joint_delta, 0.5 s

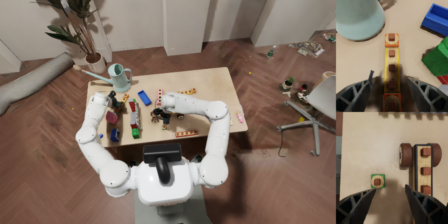R joints 1 -69 -24 -79 43 38 46, 444 -12 87, -1 18 -98, 99 10 1, 46. L joints 20 -49 -2 -41 -59 32 -32, 616 331 62, 44 -25 -86, -48 -88 0, 51. Camera -138 -21 1304, 46 -1 -89, -6 -100 -2

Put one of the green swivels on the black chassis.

R451540532446489507460506 L500500500500500500500501
